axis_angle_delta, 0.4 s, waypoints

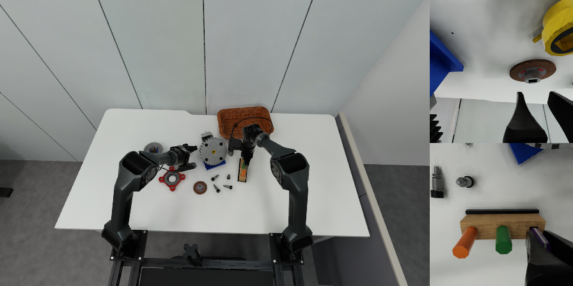R 392 -169 66, 0 0 -100, 99 -12 0, 14. L 439 159 48, 64 19 -75, -29 96 0, 36. Camera -117 -13 1014, 52 -1 -85, 2 -100 2

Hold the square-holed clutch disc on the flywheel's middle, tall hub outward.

right position: 0.0 0.0 0.0; rotation: 0.07 -0.06 -1.00 1.0; gripper: 0.0
left position: 0.2 0.1 -1.3; rotation: -0.22 -0.46 0.86 0.2; gripper: 3.6
